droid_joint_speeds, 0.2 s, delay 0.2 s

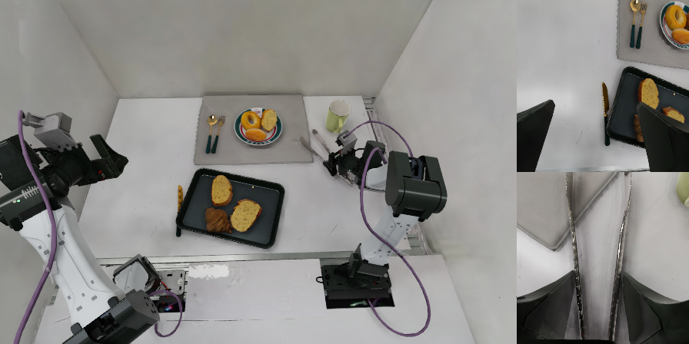R joints -12 109 40 36 -39 -25, 422 -305 25, 77 48 -43, 54 -84 4, 50. L joints 36 54 69 -53 38 7, 249 362 310, 86 -10 -49, 3 -97 26, 86. Camera -107 2 856, 50 -3 -87, -3 -100 1

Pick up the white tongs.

[0.00, 0.02, -0.01, 0.04, 0.00, 0.01, 0.00, 0.00, 0.00, 0.00, 0.00, 0.00, 0.00, 0.00]
